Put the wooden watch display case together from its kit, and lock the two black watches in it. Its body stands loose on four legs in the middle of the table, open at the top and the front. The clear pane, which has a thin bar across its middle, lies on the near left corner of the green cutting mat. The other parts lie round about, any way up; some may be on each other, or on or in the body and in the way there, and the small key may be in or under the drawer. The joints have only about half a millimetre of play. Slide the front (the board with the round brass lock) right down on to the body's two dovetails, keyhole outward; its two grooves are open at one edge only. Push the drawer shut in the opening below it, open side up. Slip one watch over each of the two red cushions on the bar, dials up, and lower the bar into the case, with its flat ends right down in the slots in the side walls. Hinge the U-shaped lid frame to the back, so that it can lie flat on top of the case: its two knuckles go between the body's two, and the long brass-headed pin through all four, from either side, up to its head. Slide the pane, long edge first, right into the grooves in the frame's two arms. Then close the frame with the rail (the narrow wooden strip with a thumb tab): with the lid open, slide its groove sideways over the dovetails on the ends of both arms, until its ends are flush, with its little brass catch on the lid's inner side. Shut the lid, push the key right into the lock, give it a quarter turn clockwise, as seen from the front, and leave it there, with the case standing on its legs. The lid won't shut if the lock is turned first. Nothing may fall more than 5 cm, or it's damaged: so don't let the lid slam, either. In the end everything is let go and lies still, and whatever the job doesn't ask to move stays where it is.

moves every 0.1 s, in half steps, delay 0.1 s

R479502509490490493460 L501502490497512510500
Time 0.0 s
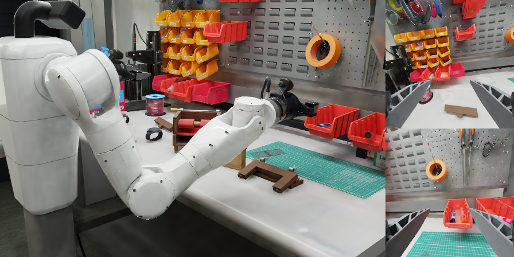C516 R585566557569499573573509432083e472601472 L454559651577511563561513422082e344595567

R459506516477480487460 L503506480491524521500
R451510519471476484460 L497498484493526524500
R449510519473476484477 L497498484493526524500e452422567
R449510519473476484489 L499500484491526523500e450410565
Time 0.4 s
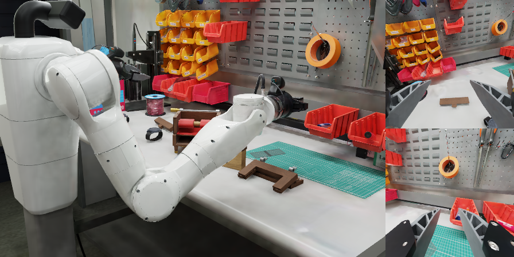C516 R578567560558505581581492442033e475599464 L455560646584525547545515412082e340587575

R449510521471476484500 L497504484493526524500
R451510521471476484500 L497506484493528524500
R449508521473476484500 L499502484491528525500
R451506519473476482500 L501504484491526525500e473368550
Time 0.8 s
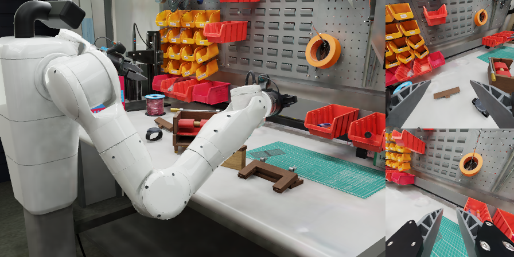C516 R566570565543517589588471463027e482594454 L456561640586545524519515403082e331563588

R451506519473476482500 L501504484491526525500e474346540
R451504521473476484500 L497512484492526527500
R449504521475476483500 L488512495493522524500
R471500512485486489500 L488514503497512520500e516326491
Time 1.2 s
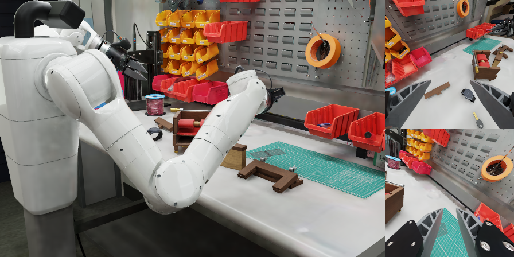C516 R557571568531529591589457483027e489588450 L457561635582557506500511401082e329536594

R471502512483486489500 L504516492495518522500e550376503
R459506516477478485500 L501516478489526525500
R453504519475476483500 L501508484491528525500
R453504519473476484500 L501510484491528525500
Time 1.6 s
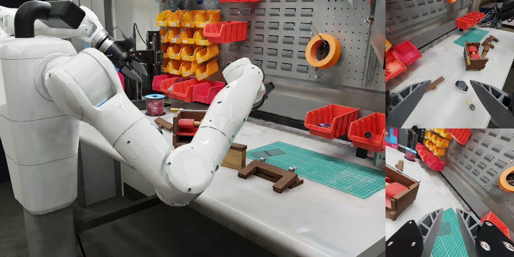C516 R549572571522539589585448502027e495581449 L456563631572569490482504402082e336508594

R451504521473476484500 L502506496497514514500
R453502521473476482500 L502502504
R453504521473476482500
R453502519475476481500
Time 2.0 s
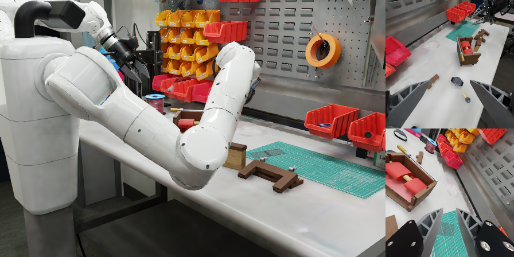C516 R537574575511557582575441531027e503571453 L456564630565574482473500404082e345501595

R453502519475476483500
R451502521473474484500
R451502523473474484500
R451502523475476483500
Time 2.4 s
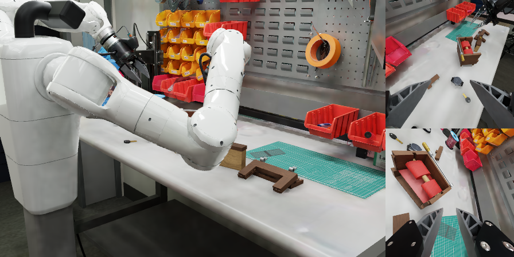C516 R528576578505569572562441552027e507564460 L456564630565574482473500404082e345501595

R453502521475476483500e523440543
R451502521475476481500e521432545
R455504517473476482500
R451504519473474482500
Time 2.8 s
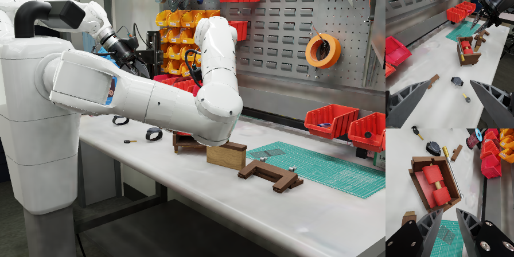C516 R518577582503581559544446572027e511553470 L456564630565574482473500404082e345501595

R459502520477478483500
R465502518479482487500e503438544
R473502512483486491500e502438530
R492498504491492490500
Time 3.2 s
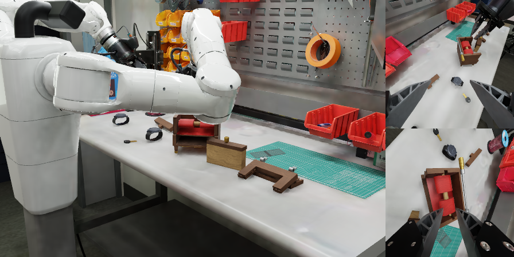C516 R509578585503589545528456585027e511544481 L456564630565574482473500404082e345501595

R488500505492492494500
R484502505492492494500
R484500509492492494500e497456514
R488502505492494494500e497450510
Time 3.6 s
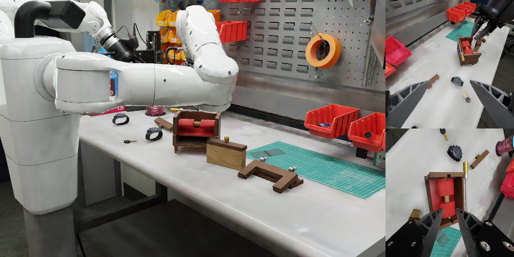C516 R505578587503592539520461590027e511538485 L456564630565574482473500404082e345501595

R494500504492494492500
R490500505494494494500
R490500505494494496500
R496500502e496470504
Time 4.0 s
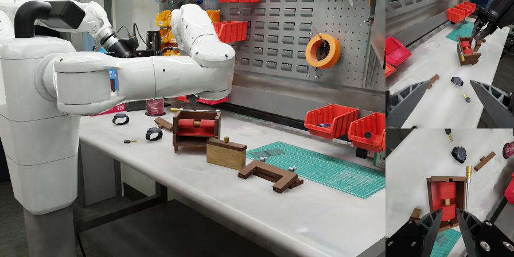C516 R504578587506593535515464592027e510532487 L456564630565574482473500404082e345501595

Re500474496
R508498498
hold
hold
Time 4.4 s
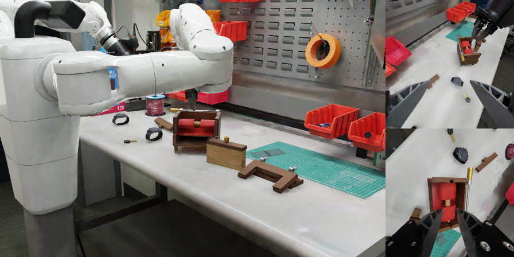C516 R503578588506594534514465593027e510529488 L456564630565574482473500404082e345501595

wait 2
R502524504
R502546508
R502538504
R500532504e498482498
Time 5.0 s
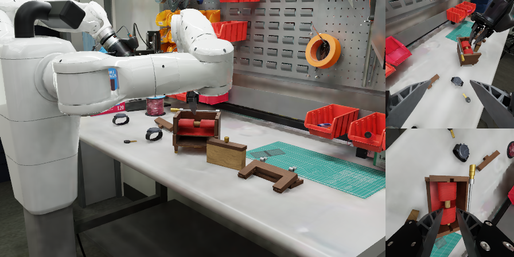C516 R504583589506594534514465593027e510531488 L456564630565574482473500404082e345501595

R502532508e498476500
R510534501496502498500
R504526504
R498522506
